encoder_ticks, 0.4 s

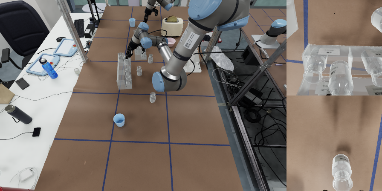R joints 42 -105 117 -55 100 -119, 410 -501 126, 34 -1 -94, 1 100 -1, 55. L joints -30 -133 -95 -93 -82 103, 548 84 145, 50 5 -87, -10 99 0, 39. Camera 367 1110 1000, 2 -58 -82, -100 -3 -1
2523,854,3383,1417,3183,696,55,1707,537,973,986,1114,3224,39

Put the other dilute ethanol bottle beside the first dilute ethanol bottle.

2494,875,3315,1468,3161,716,56,1728,544,1046,908,1130,3211,0
